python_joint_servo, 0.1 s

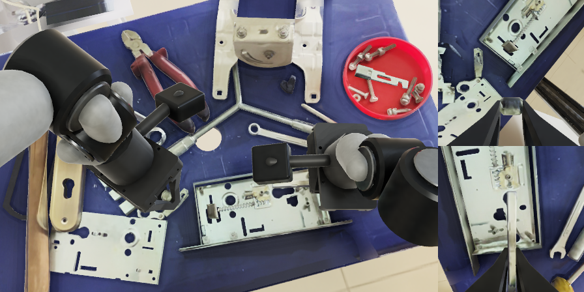R joints -47 39 -65 -107 -6 46 -60, 417 -58 57, -4 21 -98, 100 8 -2, 7. L joints -88 26 -106 -69 97 54 -32, 380 135 109, -27 -30 -91, -49 -77 40, 21. Camera 292 30 674, 26 7 -96, 5 -100 -6
right.servo_j([-0.824, 0.676, -1.139, -1.864, -0.096, 0.807, -1.043])
right.gripper.move(0.007)
left.servo_j([-1.530, 0.454, -1.854, -1.200, 1.690, 0.951, -0.566])
left.gripper.move(0.021)

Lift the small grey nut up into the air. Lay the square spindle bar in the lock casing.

right.servo_j([-0.833, 0.645, -1.206, -1.922, -0.119, 0.832, -1.016])
right.gripper.move(0.000)
left.servo_j([-1.517, 0.486, -1.831, -1.154, 1.648, 0.936, -0.697])
left.gripper.move(0.000)
